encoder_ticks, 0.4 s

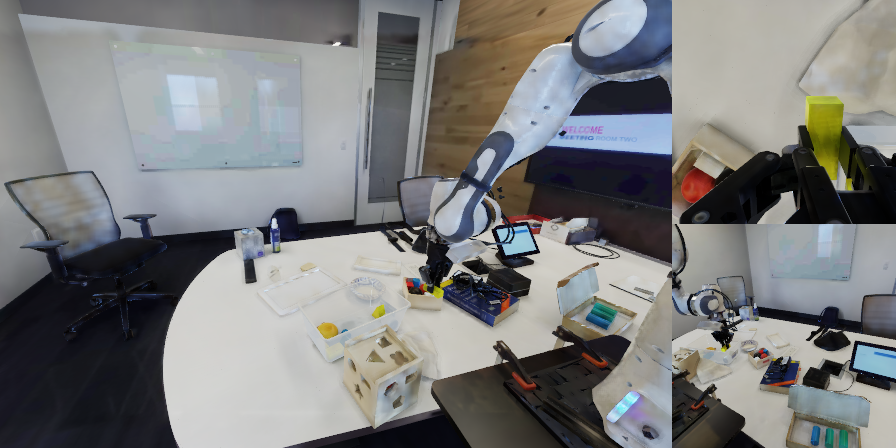R joints 13 21 -1 -142 -3 163 0, 462 102 190, 0 -2 -100, -25 97 -2, 23. Camera -149 619 671, 90 -28 -35, -29 -96 2
2199,2287,2037,438,2009,3897,2050,23

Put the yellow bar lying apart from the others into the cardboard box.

2003,2153,2021,297,2060,3914,1781,0
